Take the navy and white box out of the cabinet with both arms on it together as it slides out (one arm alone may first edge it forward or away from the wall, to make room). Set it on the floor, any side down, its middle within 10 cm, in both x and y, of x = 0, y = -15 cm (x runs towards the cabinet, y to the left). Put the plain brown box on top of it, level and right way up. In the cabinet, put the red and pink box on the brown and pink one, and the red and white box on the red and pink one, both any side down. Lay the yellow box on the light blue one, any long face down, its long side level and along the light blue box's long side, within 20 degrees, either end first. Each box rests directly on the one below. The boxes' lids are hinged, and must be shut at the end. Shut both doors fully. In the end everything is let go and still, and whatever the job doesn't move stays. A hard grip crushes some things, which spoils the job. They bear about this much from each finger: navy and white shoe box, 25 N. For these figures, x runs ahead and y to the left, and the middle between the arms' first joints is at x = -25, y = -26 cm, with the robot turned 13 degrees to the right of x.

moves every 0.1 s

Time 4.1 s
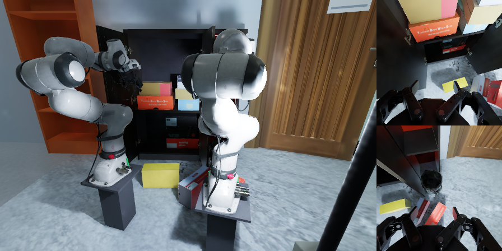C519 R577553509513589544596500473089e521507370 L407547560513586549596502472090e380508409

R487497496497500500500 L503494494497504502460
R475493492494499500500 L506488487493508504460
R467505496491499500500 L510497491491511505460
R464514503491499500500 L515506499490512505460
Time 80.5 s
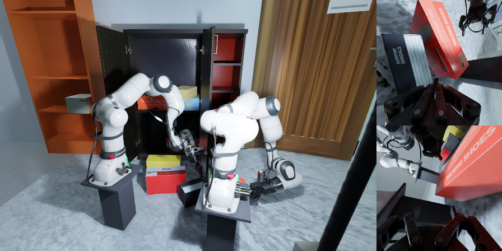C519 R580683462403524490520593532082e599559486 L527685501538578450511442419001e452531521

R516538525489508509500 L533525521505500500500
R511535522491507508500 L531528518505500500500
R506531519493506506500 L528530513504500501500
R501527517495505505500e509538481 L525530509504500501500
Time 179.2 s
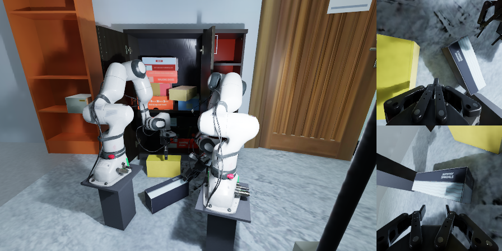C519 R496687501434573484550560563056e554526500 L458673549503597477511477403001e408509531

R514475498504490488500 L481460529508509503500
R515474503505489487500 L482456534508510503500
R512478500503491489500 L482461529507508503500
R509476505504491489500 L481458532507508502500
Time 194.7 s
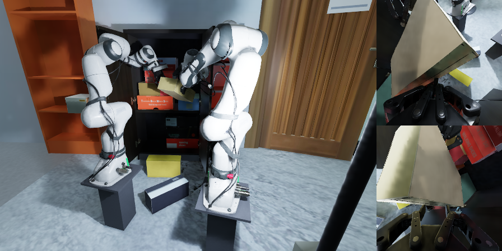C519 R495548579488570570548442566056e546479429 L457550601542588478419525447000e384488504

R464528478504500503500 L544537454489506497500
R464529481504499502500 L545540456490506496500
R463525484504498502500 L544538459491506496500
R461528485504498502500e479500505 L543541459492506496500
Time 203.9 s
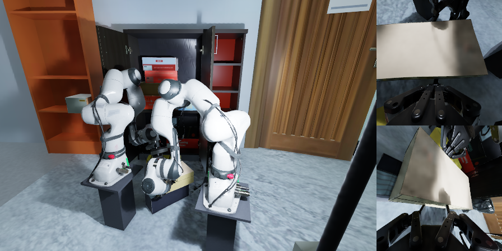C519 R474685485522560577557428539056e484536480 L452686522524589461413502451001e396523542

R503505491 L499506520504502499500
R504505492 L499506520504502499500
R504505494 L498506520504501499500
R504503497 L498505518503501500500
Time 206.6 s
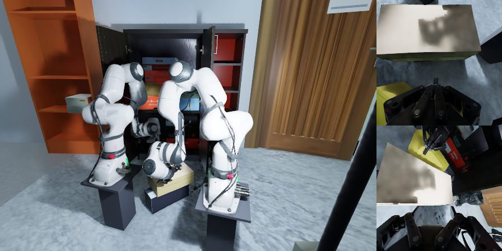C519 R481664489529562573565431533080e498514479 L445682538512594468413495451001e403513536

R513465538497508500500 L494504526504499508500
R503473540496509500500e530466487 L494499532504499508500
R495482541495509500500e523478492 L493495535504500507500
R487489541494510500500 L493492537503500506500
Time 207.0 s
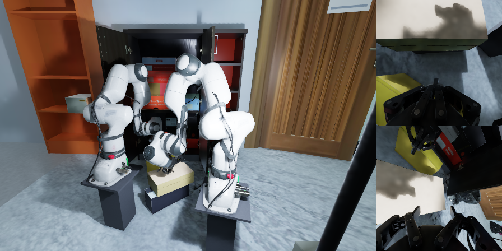C519 R483657501535564568568432529080e507506478 L444683547506596472414491450001e409513535

R480497542494511501500 L493489539503501506500
R477503542493511501500 L494488539503501505500
R475508541492512501500 L495488539503502505500
R477512541491513501500 L497489538503502504500
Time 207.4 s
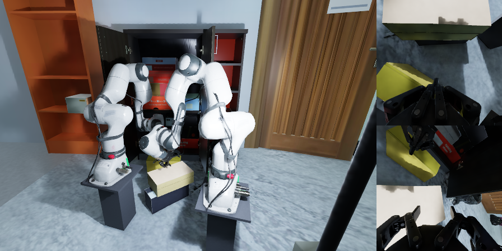C519 R478656515541567561571434524080e510507480 L443680559502597475414489451001e411512533

R478516541489514502500 L500489538504502504500
R479519541489514503500 L501490538504502504500
R481519542488514504500 L504491538504502503500e504502501
R483517544487515505500 L506491538504502503500e504504502
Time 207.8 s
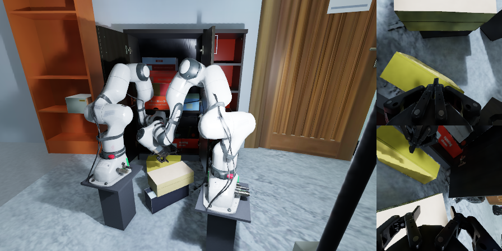C519 R473658528547573550576438519080e512512486 L444676571499598480413489452001e413512533

R484515540488514505500 L506493535504502503500
R482517540490513505500 L508497535503502503500
R479521539491512505500 L509501535503502502500
R478523535492511504500 L510505534502503502500
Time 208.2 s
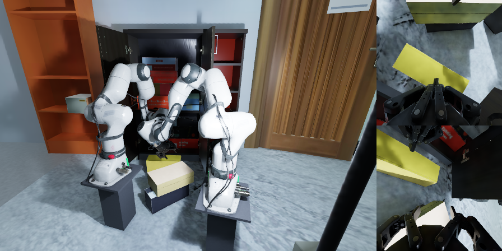C519 R470660540549578538581443513080e514518492 L447673582497599484412489453001e414513533

R480521525493509503500e489530514 L507509526501502502500
R481523519496506501500e484530510 L505513521
R482522514498504500500 L504515517500502501500
R480520510500502499500 L503515515
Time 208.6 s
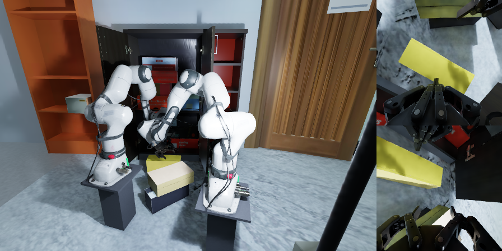C519 R467666547550581532583445509080e512525495 L449673588496599485412489454001e415515535

R481518508 L502514513
R484515507500502499500 L501512511
R487512508 L501511510499502501500
R489510507501502498500 L501510509
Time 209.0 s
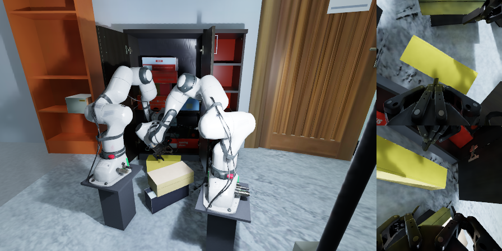C519 R463670548550581532583445509080e509530496 L450675590495599485412489454001e416518536

R490509507 L501510508
R490509506 L501510508
R491508506501502498500 L500511507
R493507505 L499510505
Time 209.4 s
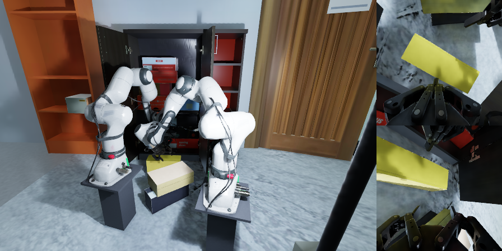C519 R461671550550580533583445507080e507533496 L451675592495599485412489454001e416519537

R494505503 L499509504
R495503502 L498508503
R496502501 L498508502
R496502501 L498508502
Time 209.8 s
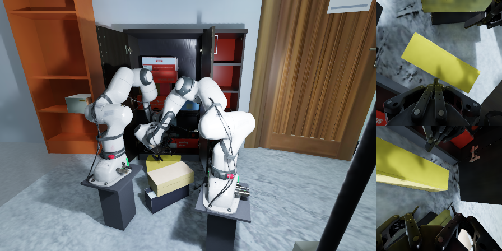C519 R461672551551580533583444507080e506534497 L450676593495599485412488455001e416520537

R497502500 L499507501
R497502500 L499505501
L500503501
hold
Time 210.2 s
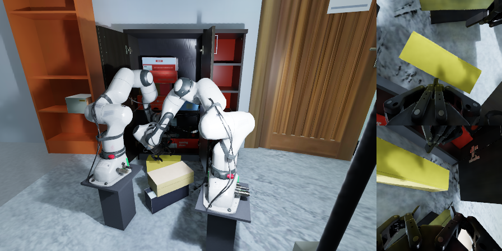C519 R460673551552579533582443506080e505535496 L450678593495599484411488456001e416521538

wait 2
L500498499
L499498499
L499498499
L499498499
L499498499
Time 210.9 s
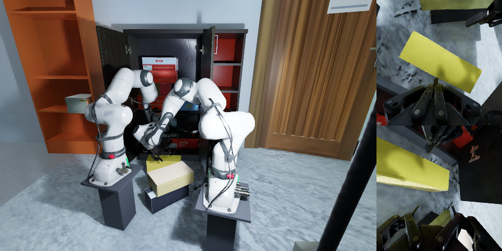C519 R460673551552579532582443506080e504536496 L450678593495599484411488456001e417522538

L499498499
R492510504503499500500 L500503505499501501500
R482521508506499499500 L501508510
R479524510507499499500 L501510513498502501500
R474533513510498498500 L503517516
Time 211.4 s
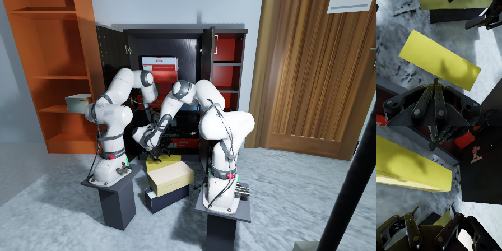C519 R457676551552578534582443506080e502540496 L450678595493598483411486457001e417523539

R472537516512498498500 L503524517498502500500
R473539519513498498500 L504530517
R474540521513498498500 L504534516498501500500
R480539522513498498500 L503536514
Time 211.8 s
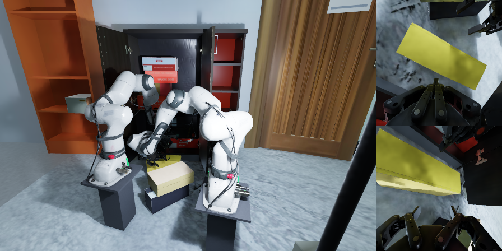C519 R450687553553575540581441503080e494552493 L450684598492598481410485459001e417529542

R485539523512498498500 L503538513498501500500
R492537522511498498500 L502539511
R496535522510498498500 L502539509
R499530521509498499500 L502538507
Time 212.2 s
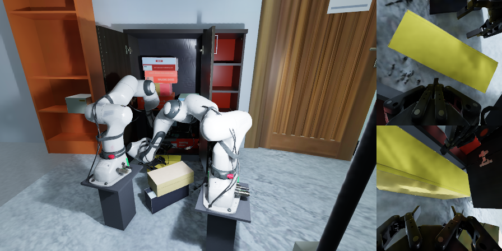C519 R449697557555571544579439500080e490564491 L449693600492598480410484460001e418538545

R500526519508498499500 L502535505
R501521518507498500500e493527491 L502532505
R501518516507498500500e494522491 L502530505
R498512517506498501500 L503522502
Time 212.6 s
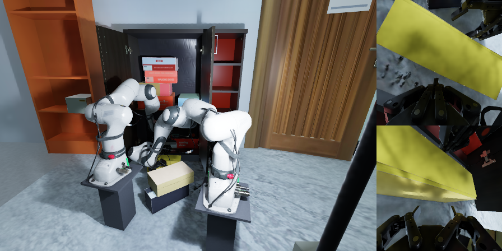C519 R451703561556568547578438498080e489571489 L449701600491597478410483460001e419545546

R496508515504498501500 L503516498
R495505513503499502500 L503510497
R495503513503499501500 L503506497
R495503512 L502505495
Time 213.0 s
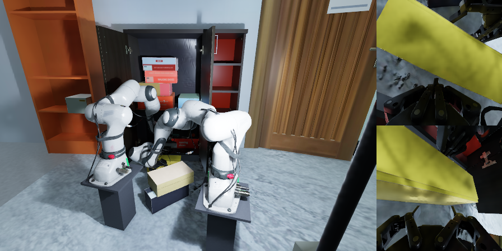C519 R451704564556568548578438497080e489574489 L449703599491597478410483460001e419547546

R496504511 L502505493
R496504511 L501505490500500499500
R497504511 L500504487
R497503512502498501500 L500504487
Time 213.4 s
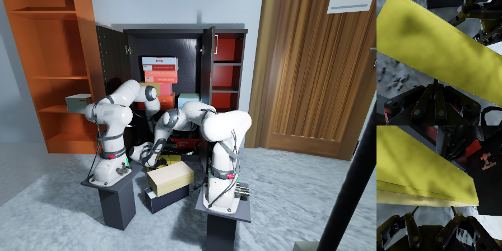C519 R451704566555568549578438497080e489575488 L449704597491597478410483461001e420547546

R497503511502498501500e495505494 L500503487
R497503508502498501500e495504494 L501502490
R496502506502498500500 L501501492
R496500505503498500500 L501500492
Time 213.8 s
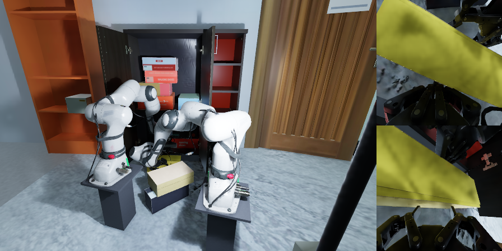C519 R451704567555568549579438497080e488576488 L449704597491597478409483461001e420546546

R496500505 L501500492
R497501505 L501500492
R497501505 L500500492
R497501505 L500500492
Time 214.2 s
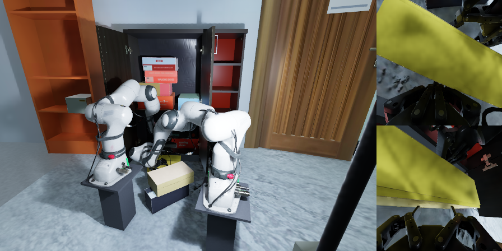C519 R451704567555567549578438497080e488576487 L450704596492598479409484461001e420546546

R497500506 L499500492
R498500506 L500500493
R498500506 L500501494
R499499507 L501501494
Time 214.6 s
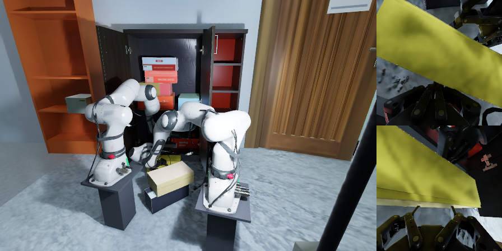C519 R451705567555567550578438497080e487576487 L449704596492598480409484461001e420545546

R499499507 L501502495
R500499507 L502502495
R500499507 L502502495
R500499507 L502502495
R500499507 L502502495
R500499507 L502502495
R500499507 L502502495
R500499507 L502502495
R500496515503498500500 L501503485496498501500
R500492523504497500500 L500504475493498501500
R500489528505496500500 L500504470492498502500
R501486533507496499500 L500503465490498502500
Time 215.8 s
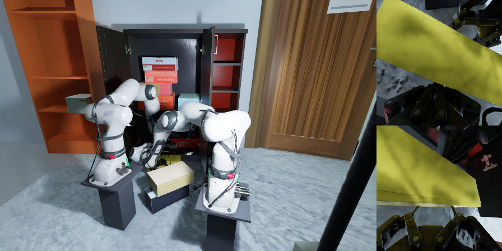C519 R451705567555567550578438497080e487576487 L449703595491597479409484461001e419544546

R501475533507496499500 L501494466491498501500
R502465533507495499500 L503485467491498501500
R503453533507494499500 L504473467491497500500
R505442532507493499500 L506463466490496500500
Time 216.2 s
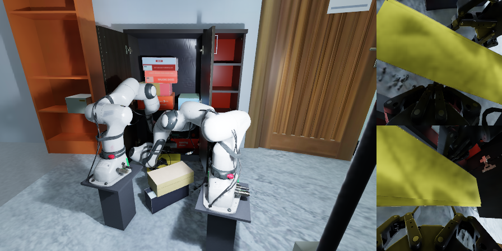C519 R451703568555566551578438497080e487574487 L448700597491598480410484460001e419542545

R507430529506491499500 L509453464489495499500
R511422527506489499500 L512446462487494498500
R511434525505490499500e507430508 L514459460487495497500
R514430523505488499500e510425505 L517456459487494495500
